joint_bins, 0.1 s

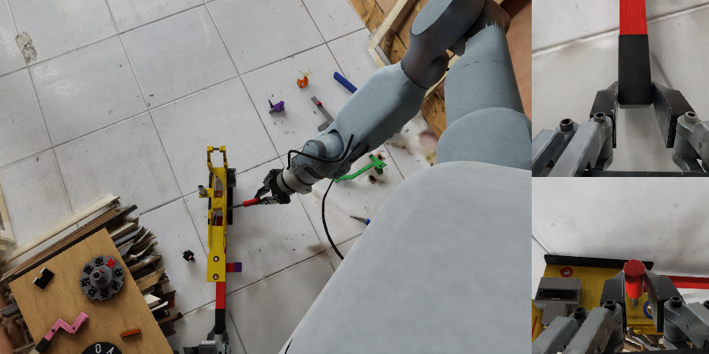R joints -14 32 -87 95 -121 0 -11, 327 -189 73, 37 43 -82, -76 65 0, 17. L joints 91 -56 -8 -86 -4 -1 26, 208 127 18, 38 -61 -70, -79 -61 11, 26. Camera 124 44 1181, 19 -26 -95, -80 -60 0

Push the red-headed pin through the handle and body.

126 127 131 127 125 127 131 0 128 128 128 128 128 128 128 0
